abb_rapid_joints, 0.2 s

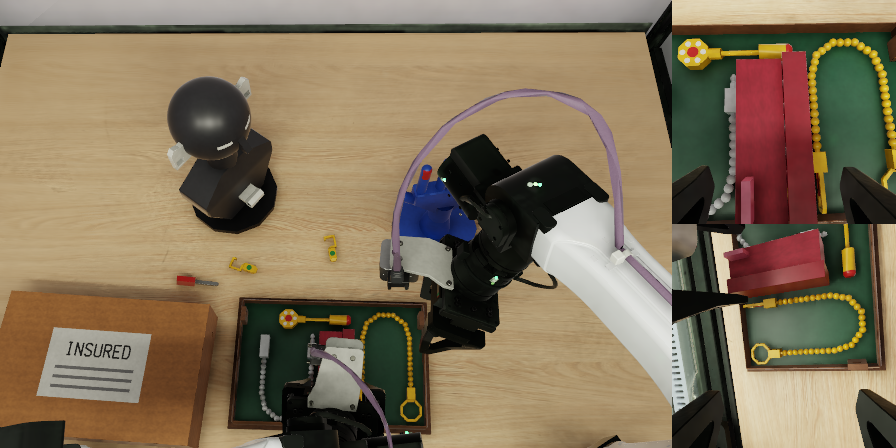R joints 27 89 74 -78 -27 -53, 195 -119 166, -24 39 -89, 94 -13 -31, 71. L joints -84 98 61 -43 -35 -78, 125 -10 83, 59 -8 -80, -9 -100 4, 68. Camera 6 -1 871, 40 -1 -92, -1 -100 1
T_ROB_R: MoveAbsJ [27.3,89.4,74.5,-78.1,-27.5,-52.5], vmax, fine, tool0;
T_ROB_R: g_MoveTo 70.5;
T_ROB_L: MoveAbsJ [-84.3,97.9,61.2,-43.4,-34.6,-77.7], vmax, fine, tool0;
T_ROB_L: g_MoveTo 67.6;

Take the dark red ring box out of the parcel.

T_ROB_R: g_MoveTo 70.3;
T_ROB_L: MoveAbsJ [-84.6,100.9,60.4,-41.8,-34.4,-79.8], vmax, fine, tool0;
T_ROB_L: g_MoveTo 68.3;
